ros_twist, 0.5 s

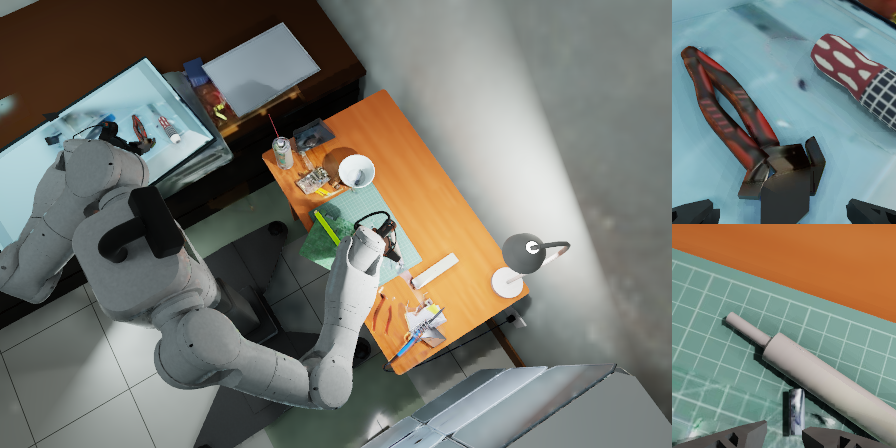R 499 -122 45, 46 15 -88, 31 -95 0, 16. L 12 502 90, 39 46 -80, 77 -64 0, 46. Camera 193 -372 1393, 15 26 -95, 86 -51 0

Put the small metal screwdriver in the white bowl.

right_twist: {linear: {x: 0.002, y: -0.002, z: -0.005}, angular: {x: -0.01, y: 0.00, z: -0.01}}
right_gripper: {position: 0.017}
left_twist: {linear: {x: 0.000, y: 0.000, z: 0.000}, angular: {x: 0.00, y: 0.00, z: 0.00}}
left_gripper: {position: 0.046}
